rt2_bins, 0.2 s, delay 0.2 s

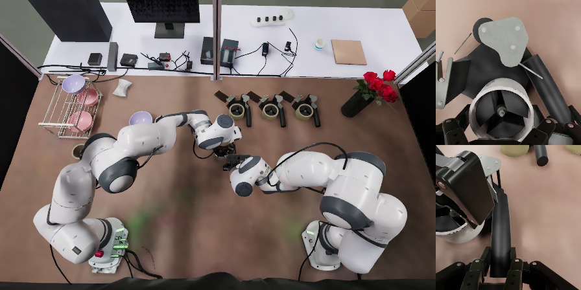R 364 -97 40, 57 3 -82, 3 -100 -2, 32. L 430 -22 59, 1 2 -100, -45 -89 -2, 85. Camera 3 3 1182, 38 -1 -92, 1 -100 1

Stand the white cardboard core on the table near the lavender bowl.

0 128 127 127 127 129 128 255 128 130 141 128 128 128 125
